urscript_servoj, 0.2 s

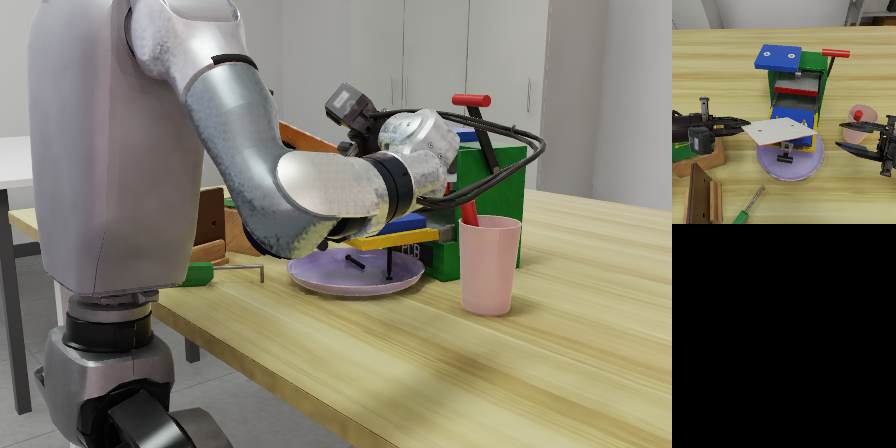R joints -6 -44 4 -9 18 -35 57, 242 -75 213, 29 95 -7, -67 16 -72, 28. L joints -34 68 -43 22 -19 -63 -38, 280 111 190, 26 -93 -24, 57 -5 82, 3. Camera -265 -676 291, 61 76 -22, 78 -62 0
servoj([-0.0988, -0.7749, 0.0734, -0.1514, 0.3139, -0.6062, 0.9983]) # right
rq_move(171) # right
servoj([-0.6010, 1.1827, -0.7423, 0.3917, -0.3282, -1.0984, -0.6563]) # left
rq_move(247) # left

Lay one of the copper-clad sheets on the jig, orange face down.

servoj([-0.2269, -0.7541, 0.1014, -0.0369, 0.2676, -0.7192, 1.0589]) # right
rq_move(169) # right
servoj([-0.6073, 1.1777, -0.7310, 0.3852, -0.3347, -1.0945, -0.6403]) # left
rq_move(255) # left
